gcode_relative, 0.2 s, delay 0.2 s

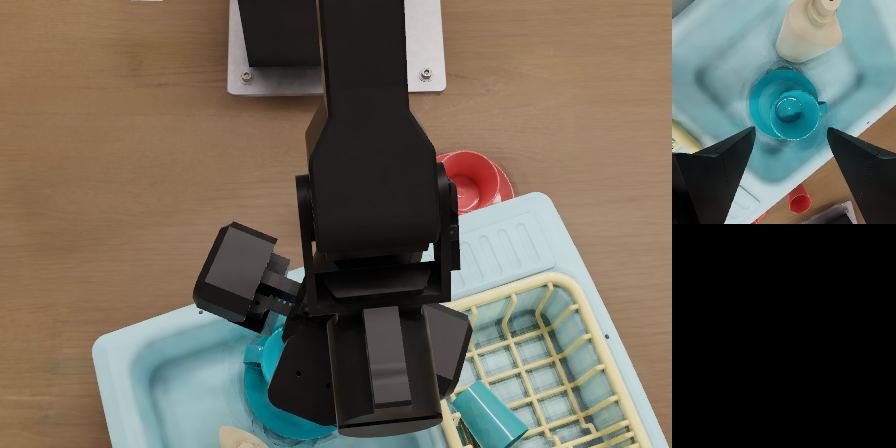R 381 -2 127, 8 -20 -98, -35 -92 16, 67. Camera 539 11 787, -36 1 -93, 2 100 0

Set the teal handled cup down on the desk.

G91 G1 X0.3 Y1.0 Z-2.6 A-1.6 B3.2 C11.2 S68.9
